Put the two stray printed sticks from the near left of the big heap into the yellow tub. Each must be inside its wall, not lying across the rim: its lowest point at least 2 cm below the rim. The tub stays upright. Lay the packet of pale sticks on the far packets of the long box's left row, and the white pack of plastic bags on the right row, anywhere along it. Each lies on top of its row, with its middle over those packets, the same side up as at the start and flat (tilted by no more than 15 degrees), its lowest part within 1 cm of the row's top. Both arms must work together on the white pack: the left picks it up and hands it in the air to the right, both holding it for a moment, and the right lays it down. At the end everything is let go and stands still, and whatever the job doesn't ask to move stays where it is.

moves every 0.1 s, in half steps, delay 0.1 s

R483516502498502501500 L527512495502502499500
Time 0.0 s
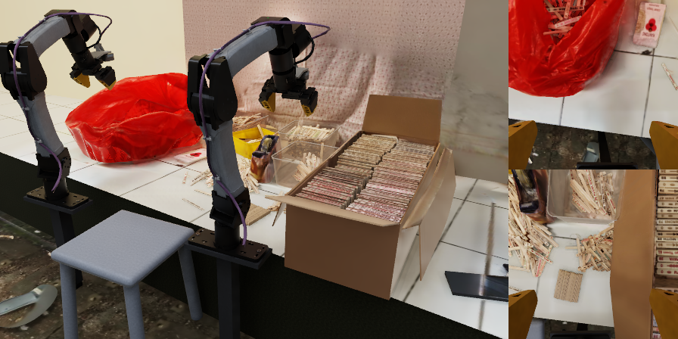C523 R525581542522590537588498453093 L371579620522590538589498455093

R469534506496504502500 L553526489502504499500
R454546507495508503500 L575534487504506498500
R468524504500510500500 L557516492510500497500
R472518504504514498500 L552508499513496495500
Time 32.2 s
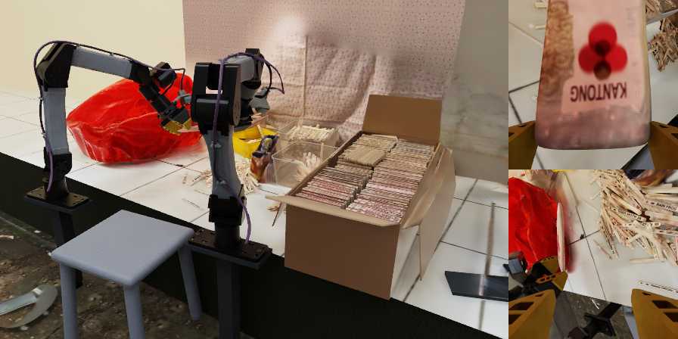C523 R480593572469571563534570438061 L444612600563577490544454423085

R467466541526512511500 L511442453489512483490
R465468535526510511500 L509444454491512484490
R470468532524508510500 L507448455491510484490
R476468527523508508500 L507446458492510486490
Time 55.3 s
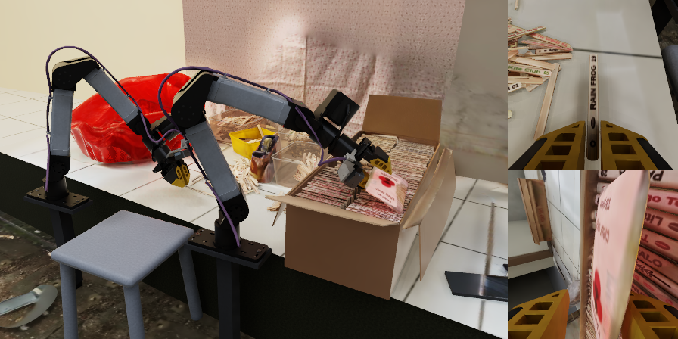C523 R576603478578556470448583519045 L447643564561568458450492414008

R501502497501500502512 L541410571503462485493
R499502498499500503512 L545410587504462482493
R499504498499500503506 L543414595506462481493
R489500501 L542418602506462478493
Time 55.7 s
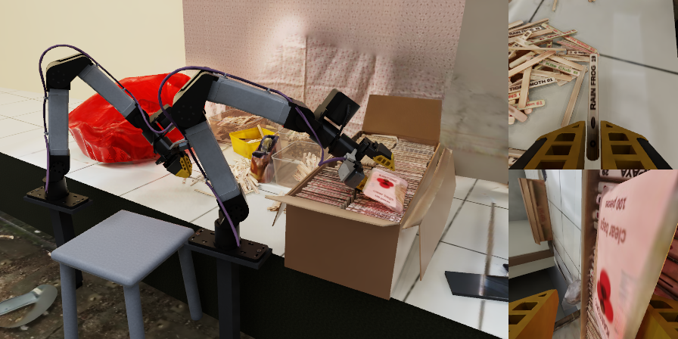C523 R576603478578556470448583519056 L450638573566569470466491406008

R478498505 L543424604508464477493
R468496508 L544428610508464477493
R468498508 L542432586508474477493
R462500505 L543438588509474479493
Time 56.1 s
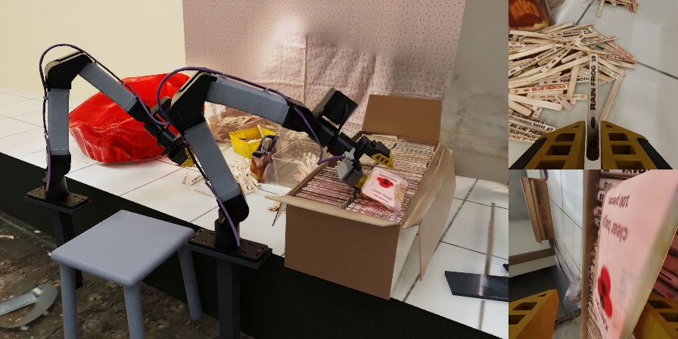C523 R575601480579554471450584519056 L452634585571568482482492402008

R457506505499502507500 L544444592509472479493
R449508507500500509500 L547444611511466478493
R458508502500500509500 L542442593513474477493
R458508502499502510500 L543438595514474476493
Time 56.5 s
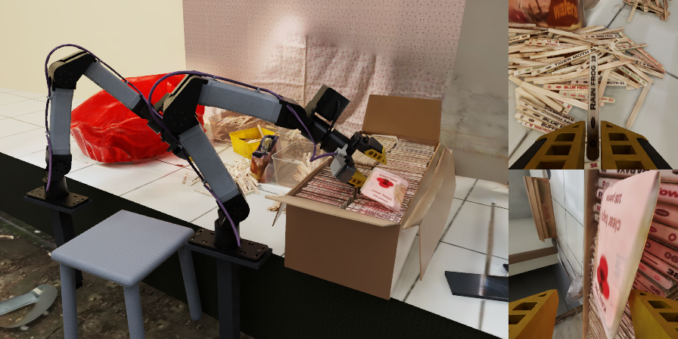C523 R571599481580553472451585519056 L454634596572569491495492400008

R457510505497502511500 L546436600513472474493
R452508508497502511500 L551432618513466474493
R457508501499502510500 L543434600514472476493
R455490497498502513500 L543432600514472476493
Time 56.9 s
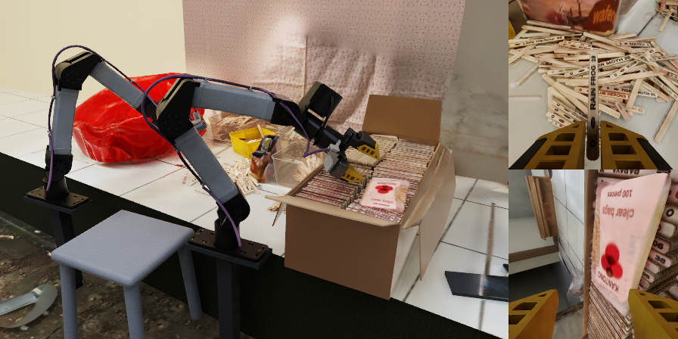C523 R568597483581552472452585519056 L457634606573569501508494401008

R454470500498502513500 L542432602514472476493
R451446506498502513500 L545432619516466475493
R461444503499502507500 L537436601514472476493
R458442498499504507500 L535434602517472477493
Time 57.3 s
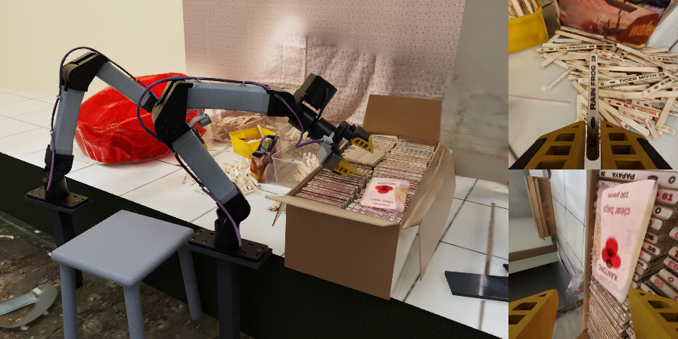C523 R564590485580553472451585519056 L460633617572568512521495402008

R452448496497504511500 L538432607517470477493
R450432500497502511500 L542428623516466475493
R457450496496502509500 L534432600515472478493
R465480490495504512500 L531434602515470478493
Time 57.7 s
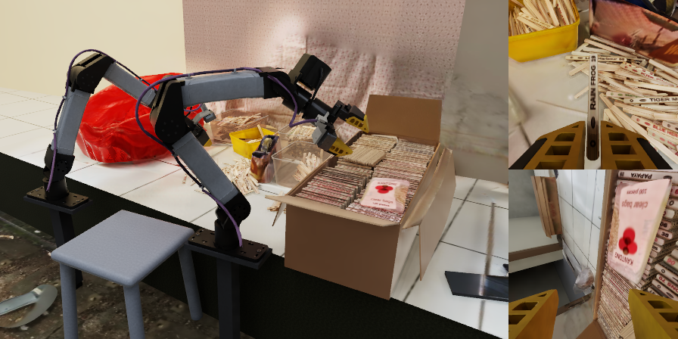C523 R561579487581551472453586520056 L463632629571567522533496406008

R471510489494502515500 L531434606515468478493
R475510491496502514500 L536434620515464478493
R480504493498500508500 L525438600515472481493
R480502493498500508500 L526442598515470481493
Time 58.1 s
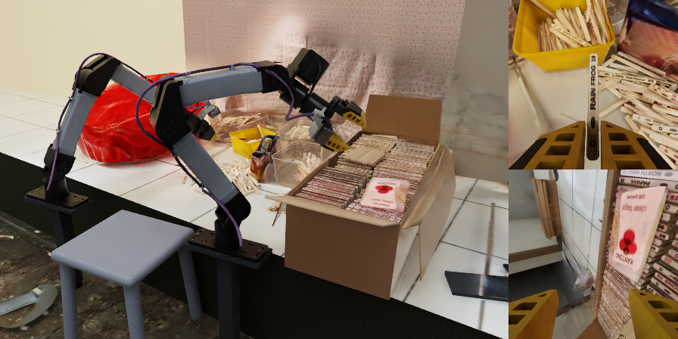C523 R560580486579554471450584520056 L466630640569564533544498410008

R481500494498500508500 L533446598514466483493
R481500494498500508500 L541448608514464483493
R483500493498500508500 L549458606512470484493
R483498493497500506500 L552464599510480485493
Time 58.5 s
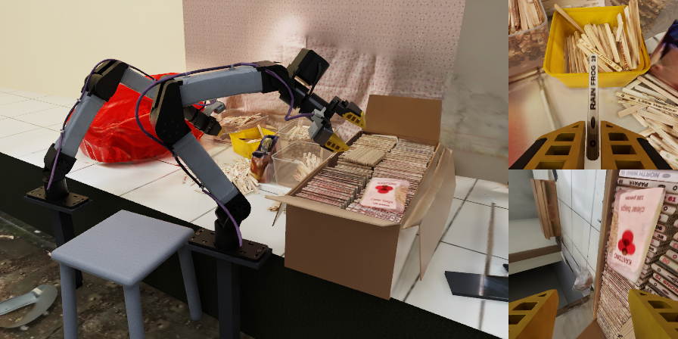C523 R559581486579554471450584519056 L472629652566562543555499417008

R483498493498500505500 L553468592508488486493
R483498493498500505500 L538468573508490489493
R483498493498500505500 L531468561508492489493
R483498493498500505500 L529468553508494489493
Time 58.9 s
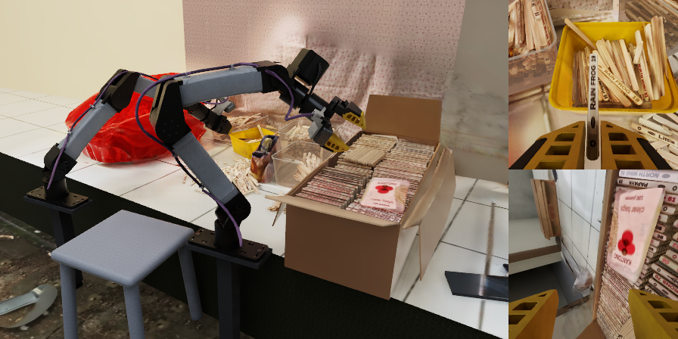C523 R559581486579554471450584519056 L480632660565562545558499419008

R483498493498500505500 L532466551509494488493
R483498493498500505500 L529468545508494489493
R484498495 L523468542508494489493
R488496495 L520466537508494489493
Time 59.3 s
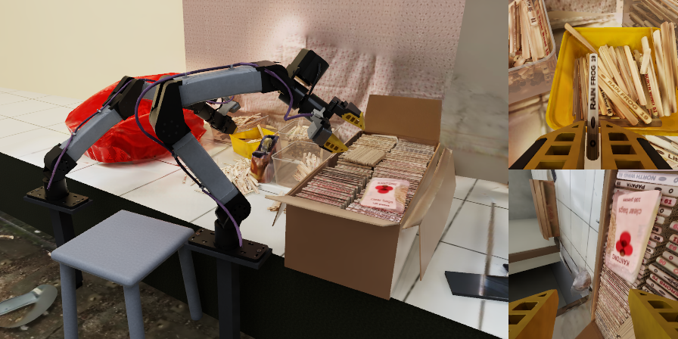C523 R558581486578555471448583519056 L484633664564561545558499419008

R492496498 L519464535508496489493
R496498497 L518464533509496488493
R497498499 L518464533509496488493
R497496499 L517466532508496489493
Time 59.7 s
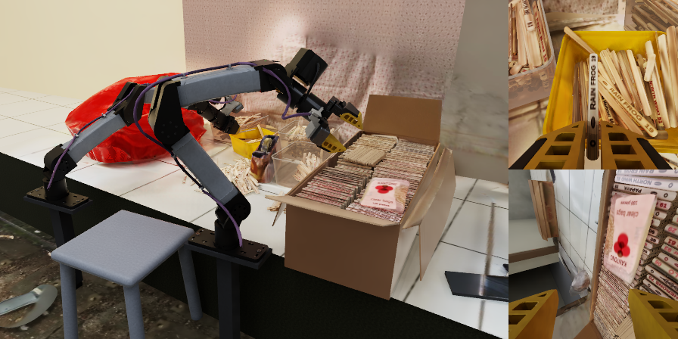C523 R558581485578555470448583519056 L486634666564562545559499419008

R497496499 L515462531509496488493
R497496499 L510462526509496488493
R497496499 L505462522508496489493
R497496499 L506458524509496488493
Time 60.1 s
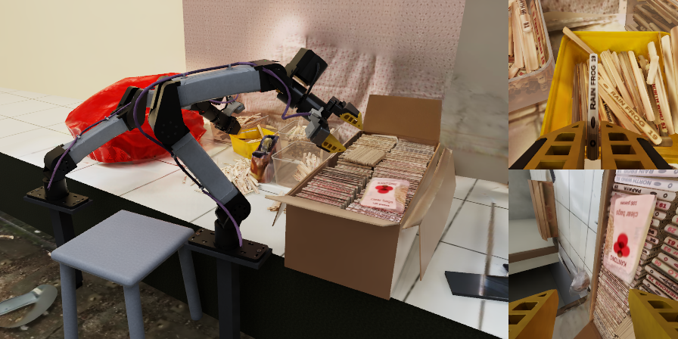C523 R557581485578556470448583519056 L487634667564562545559499419008

L506456524511496487493
L506456524511496487493
L507458526511496487493
L507458526511496487493
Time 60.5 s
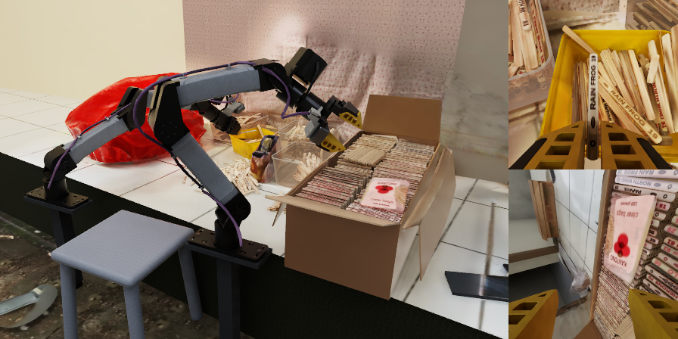C523 R557580485578556470448583519056 L487634667564563545559499419008

L505456527511496487493
L507456526511496487493
L507456526511496487493
L507456526511496487493
L505456527511496487493
L507456526511496487493
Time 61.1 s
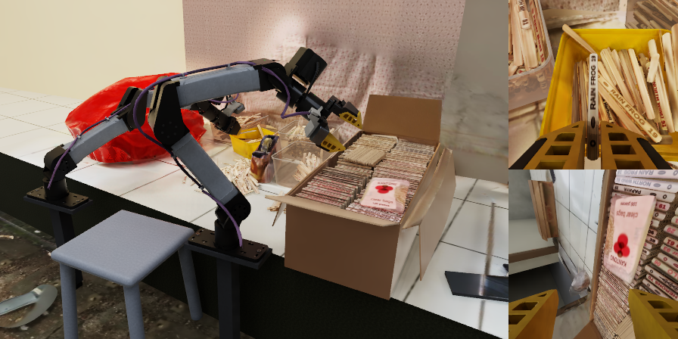C523 R557580485578556470448583519056 L487635667563563545559499419008

L507456526510496485493
L507456526512496484493
L508456527512496484493
L509456525512496484493
L509454525512496484493
L509456525512496484493
L508456527512496484493
L508456527512496484493
L508454527512496484493
L509454525512496484493
L509454525512496484493
L510462526510496485493
L510468526511496487493
L513470527510496485493
L513472527510494485493
L514470529512494484493
L514466529512494484493
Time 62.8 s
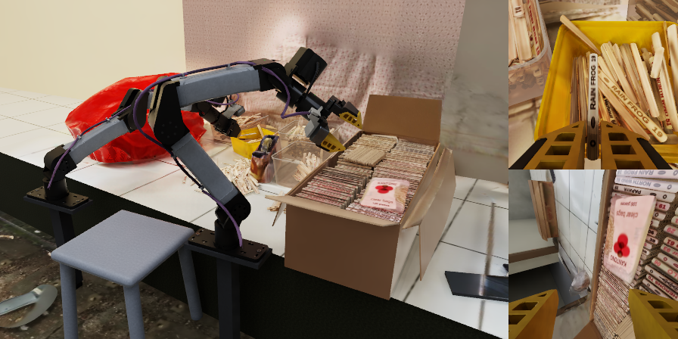C523 R557580485578556470448583519056 L487637667563564544559498419008

L515472531512494484493
L515478531512494484493
L514482529513496486493
L500500500500500500493
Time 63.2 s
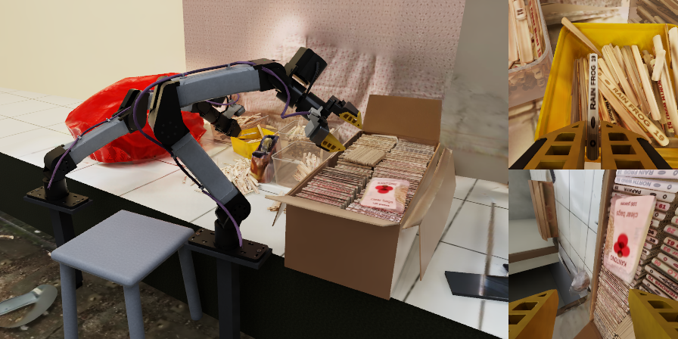C523 R557580485578556470448583519056 L487637667563563545559498420008

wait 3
L510470515509500488493
L523440529518498479493
L524438535519498476493
L526436538522498474493
L527436542524498473493
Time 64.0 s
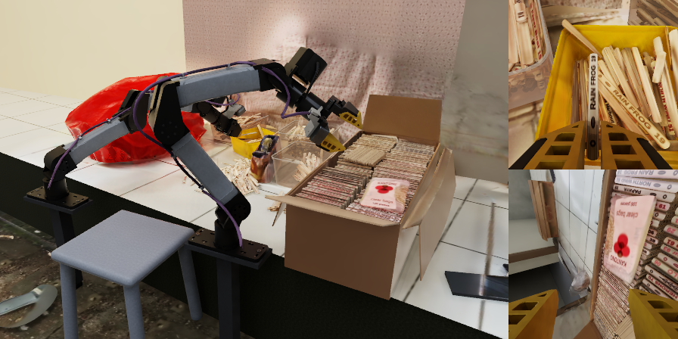C523 R557580485578556470448583519056 L488637668564562546559498420008

L524434539522498474493
L520434537521498475493
L518434533520498478493
L517432532520498478493
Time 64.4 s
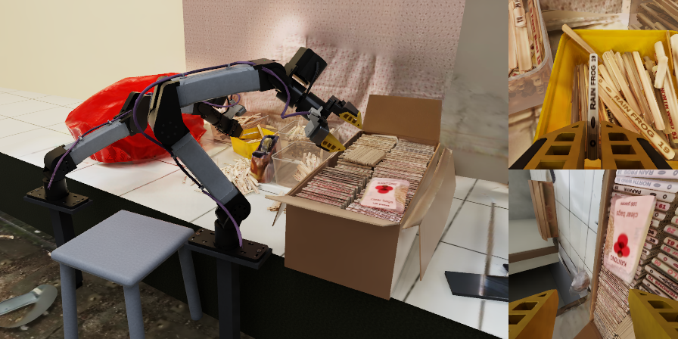C523 R557580485578556470448583519056 L489637669565560547559499420008

L518434529518498479493
L516436530518498479493
L516436530518498479493
L515438531518498479493
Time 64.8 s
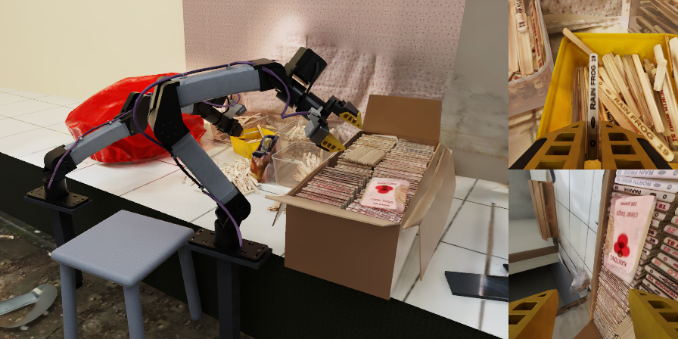C523 R557580485578556470448583519056 L489637669565560547559499420008

L515438531518498479493
L515438528518498479493
L515440528516498480493
L515440528516498480493
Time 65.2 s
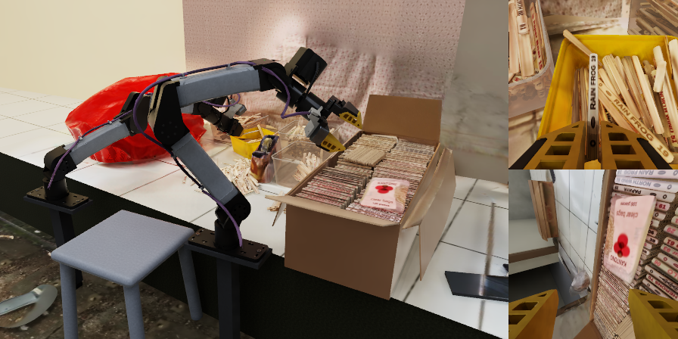C523 R557580485578556470448583519056 L490636669565559547559499420008

L513442527516498480493
L513442527517498481493
L513442527515498482493
L513444527515498482493
L513442527515498482493
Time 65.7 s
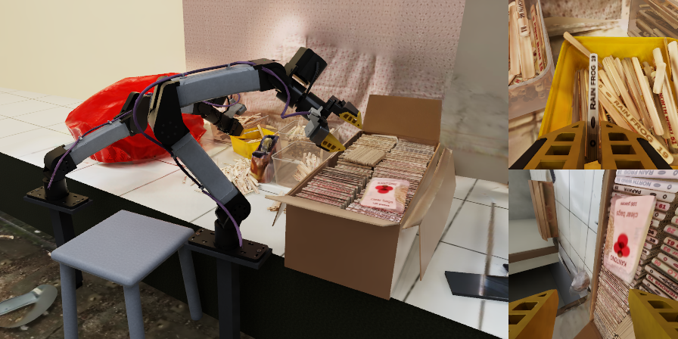C523 R557580485578556470448583519056 L490635670566558548559499420008

L512448526514498483493
L511450524514498483493
L508452523514498483493
L508454523512498484493
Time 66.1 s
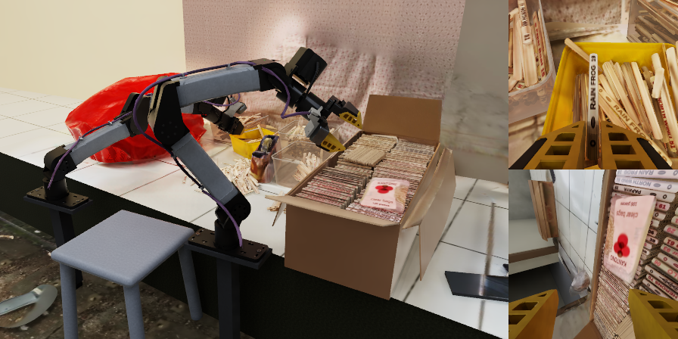C523 R557580485578556470448583519056 L490635670566557548559499419008

L508452523512498484493
L509444525514498483493
L511444524514498483493
L511442524514498483493
L511444524514498483493
L509446525514498483493
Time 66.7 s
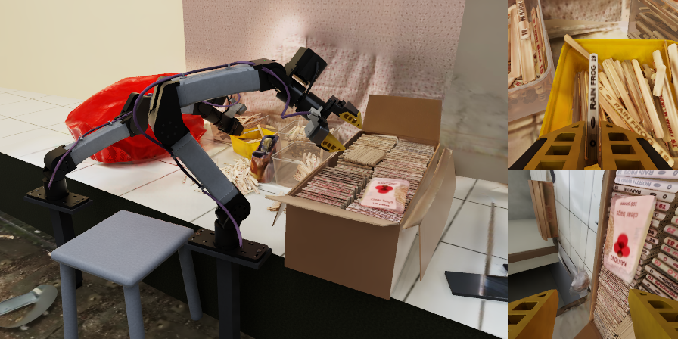C523 R557580485578556470448583519056 L490635670566557548559499419008

L508450523514498483493
L508450523514498483493
L508456523512498484493
L509454525512498484493
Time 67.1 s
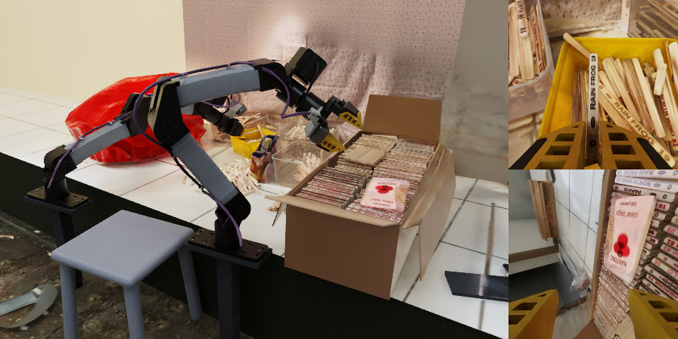C523 R557580485578556470448583519056 L490637670566558548559499420008

L509454525514498483493
L511458524512498484493
L510464522513498486493
L510466522513498486493
L508472523511498487493
L509478525511498487493
L509480525511498487493
L508484523509498488493
L508482523511498487493
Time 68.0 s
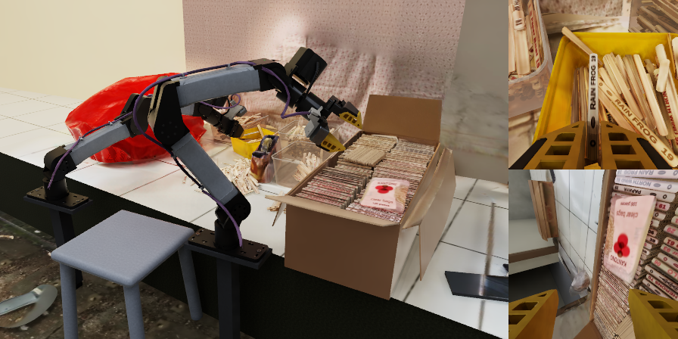C523 R557580485578556470448583519056 L490638670565559547559499420008

L508480523511498487493
L508486523509498488493
L505492522509498491493
L505494522509498491493
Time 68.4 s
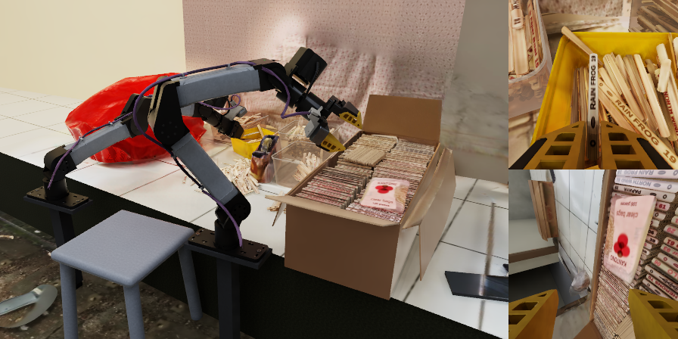C523 R557580485578556470448583519056 L490638670566558548559499420008

L506500519507498492493
L506504519507498492493
L504506520507498492493
L504512520505498493493
L500500500500500500493
hold
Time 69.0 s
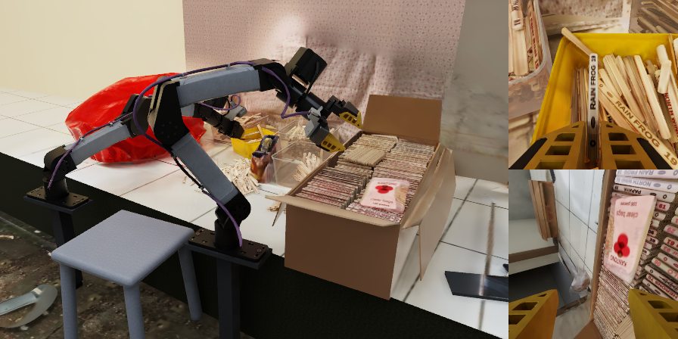C523 R557580485578556470448583519056 L491638670566558548559499420008

L497502504
L497502504
L497502504500500500521
L497502504500500500521
L497502504500500500516
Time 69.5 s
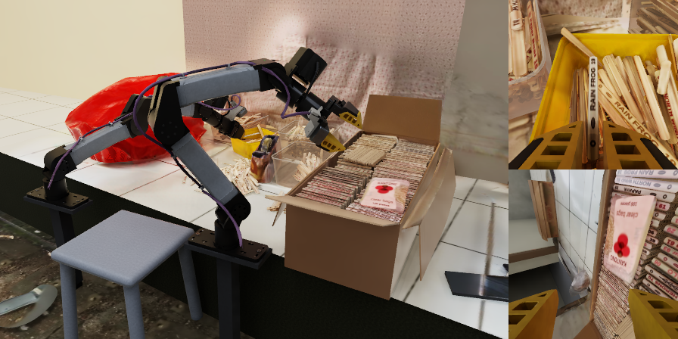C523 R557580485578556470448583519056 L492638669567558547559499419028

L493502508
L493502508
L494502506
L497454506505498493500
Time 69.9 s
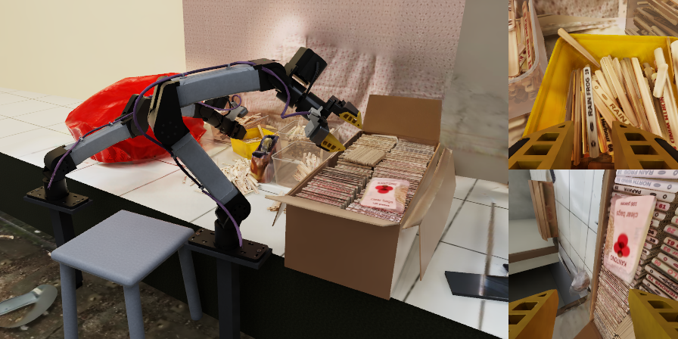C523 R557580485578556470448583519056 L492638669567558547559499419028

L499408507511498487500
L499364507516498480500
L502318508523498471500
L504322511523498471500
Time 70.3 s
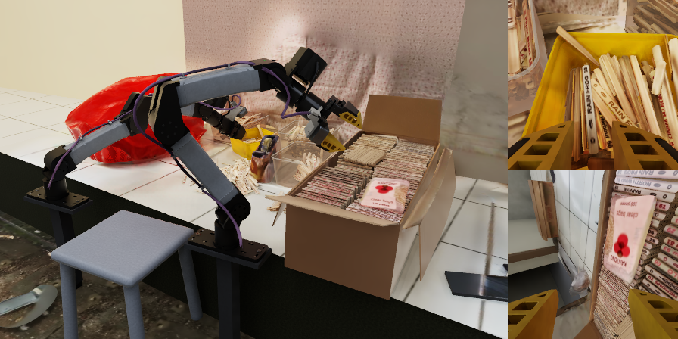C523 R557580485578556470448583519056 L490638668566559547559499419028

L509328516525498470500
L510352515522498474500
L492368490517492477500
L476370468514484479500
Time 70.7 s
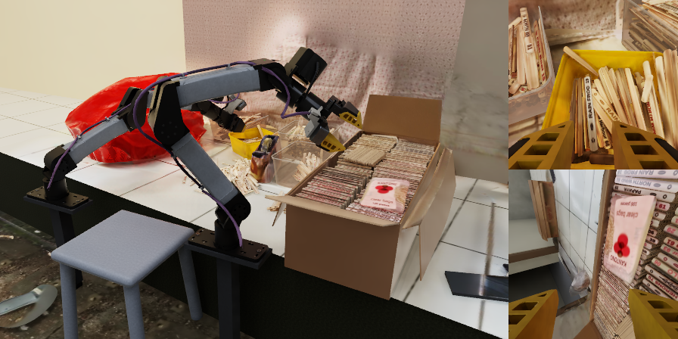C523 R557580485578556470448583519056 L489632667567557548559499419028

L467360461515480478500
L498334483524484469500
L523332501530490463500
L527354512526494465500
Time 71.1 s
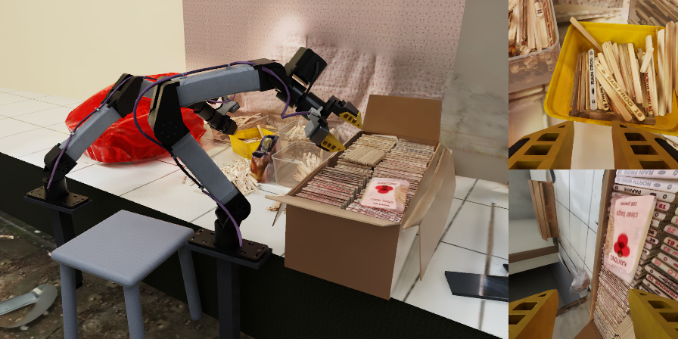C523 R557580485578556470448583519056 L483628661561561551564499423028

L501390490520488473500
L480406468514482479500
L470406446510478481500
L492382464515482473500
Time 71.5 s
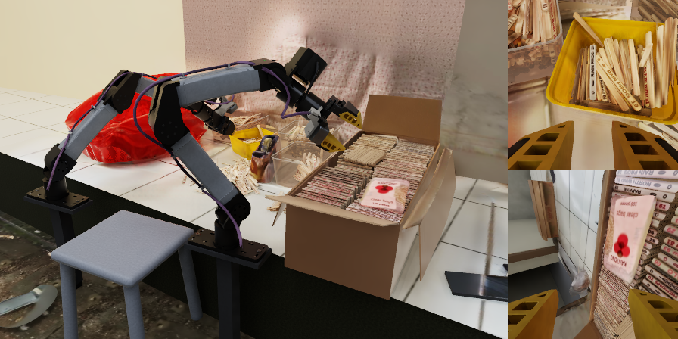C523 R557580485578556470448583519056 L477633654555566552568501427028

L495374466518480470500
L486382466518476470500
L471402455512472475500
L486402471513478474500
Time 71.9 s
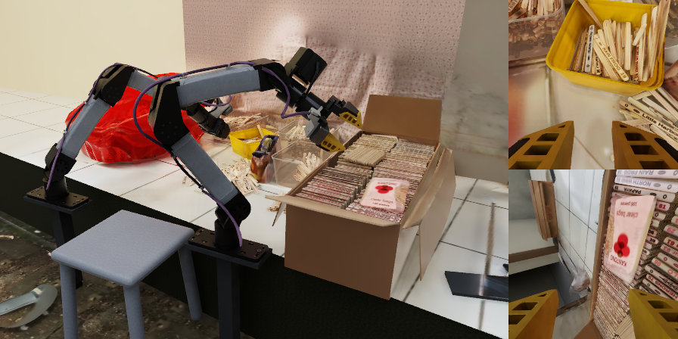C523 R557580485578556470448583519056 L472632645549568555574501433028

L488404470513478474500
L479412466513476477500
L467422452509472479500
L482416467511478478500
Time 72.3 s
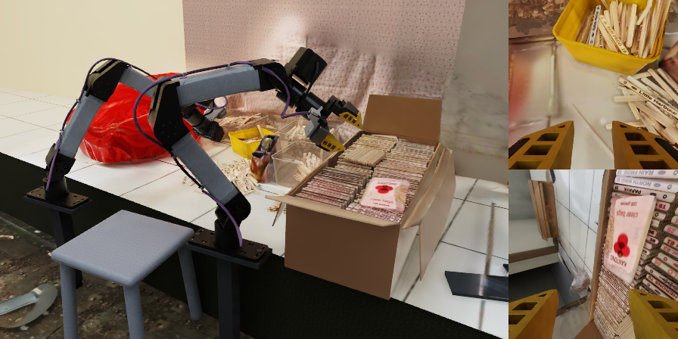C523 R557580485578556470448583519056 L466632636543569558579502439028

L483420464509476479500
L471430459506474481500
L457444446504472486500
L469442460504478486500
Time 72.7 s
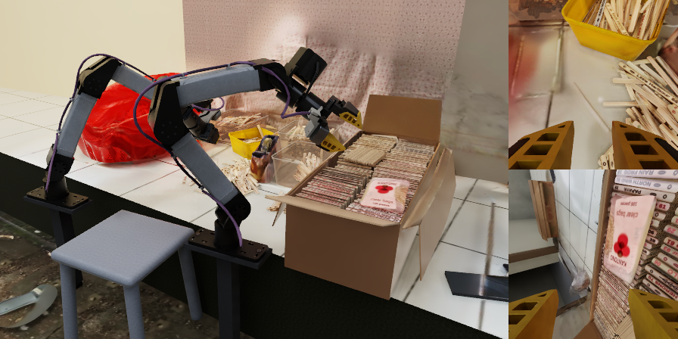C523 R557580485578556470448583519056 L461632627537571560584501446028

L471442459503476485500
L465446457503474485500
L453454444500470488500
L468452458504476486500
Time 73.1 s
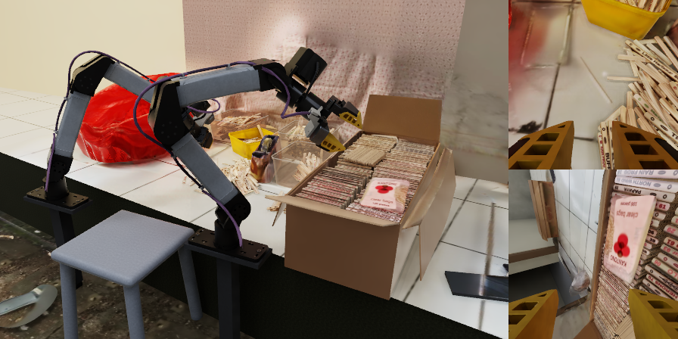C523 R557580485578556470448583519056 L455633618530574560589502454028

L468454458504476486500
L460460456503472489500
L451464444500470491500
L465460457503476489500
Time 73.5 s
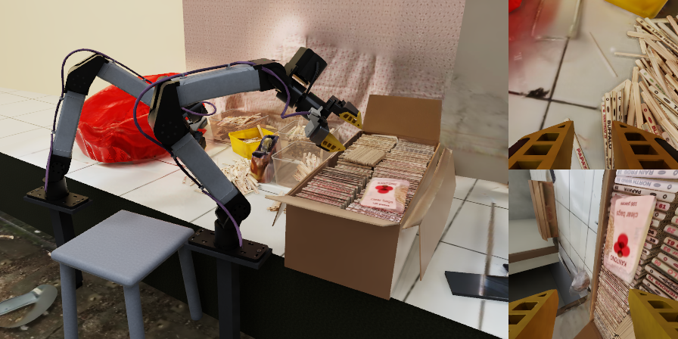C523 R557580485578556470448583519056 L450634609522577560592503462028

L465472460503476489500
L461486462501474490500
L458496457501472493500
L470488466501478490500
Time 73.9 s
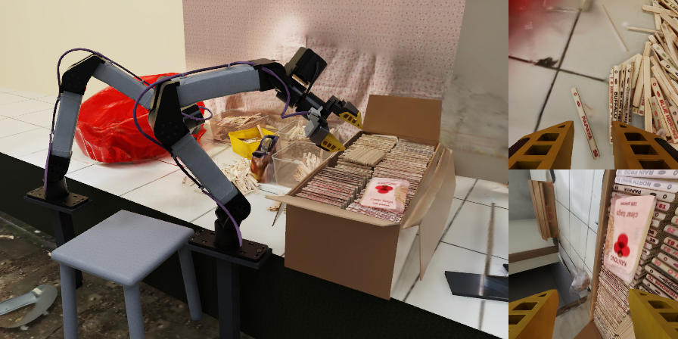C523 R557580485578556470448583519056 L444638600515580559595505470028

L482490485507482487500
L491498500508488486500
L497502506510490485500
L508498507512494484500
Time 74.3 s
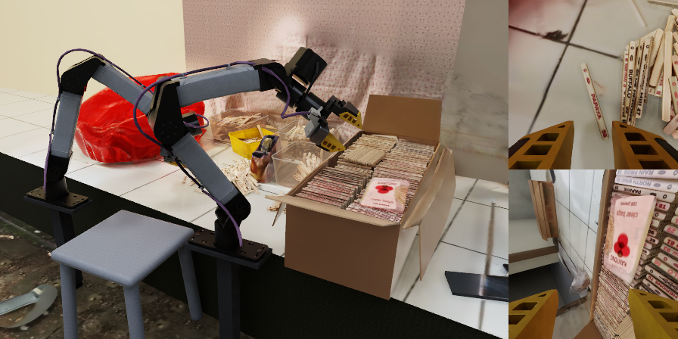C523 R557580485578556470448583519056 L439643597509581558597507475028

L518494508513494482500
L523494508511496483500
L521496509512496484500
L518500508510496485500
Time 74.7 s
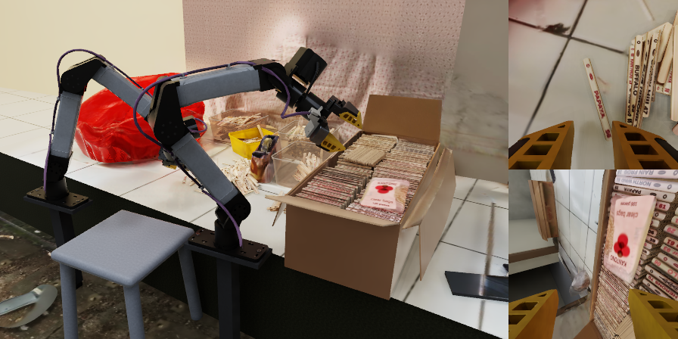C523 R557580485578556470448583519056 L439645597511580558597505476028

L517502507511496487500
L517502507511498487500
L520496507511498487500
L518488508509498488500
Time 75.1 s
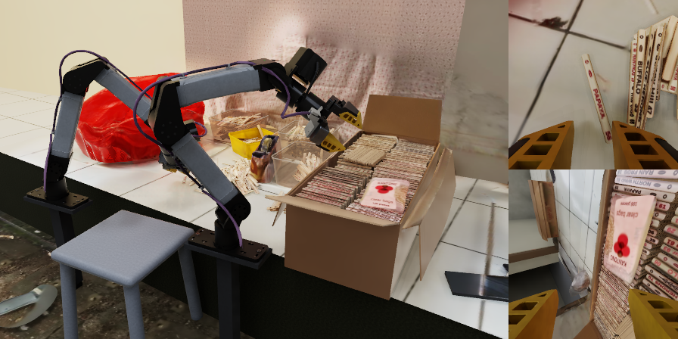C523 R557580485578556470448583519056 L438648596511580559597505476028

L519484510508498486500
L518482508509498488500
L518482508509498488500
L516482509509498488500
